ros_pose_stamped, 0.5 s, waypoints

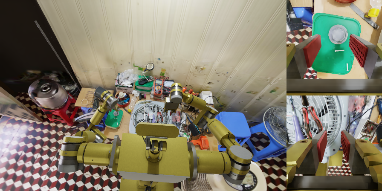R 394 -128 270, 0 -1 -100, 0 -100 1, 25. L 458 331 138, 18 0 -98, -4 -100 -1, 50. Camera -167 38 1352, 55 3 -83, 7 -100 0
right_pose: {position: {x: 0.3937, y: -0.1275, z: 0.2697}, orientation: {x: 1.000, y: 0.000, z: 0.002, w: 0.003}}
right_gripper: {position: 0.0249}
left_pose: {position: {x: 0.4579, y: 0.3309, z: 0.1379}, orientation: {x: -0.996, y: 0.019, z: -0.088, w: 0.003}}
left_gripper: {position: 0.0497}

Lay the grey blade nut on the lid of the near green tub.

right_pose: {position: {x: 0.3937, y: -0.1275, z: 0.2696}, orientation: {x: 1.000, y: 0.000, z: 0.002, w: 0.003}}
right_gripper: {position: 0.0247}
left_pose: {position: {x: 0.4502, y: 0.3675, z: 0.1886}, orientation: {x: -0.996, y: 0.018, z: -0.091, w: -0.002}}
left_gripper: {position: 0.0550}
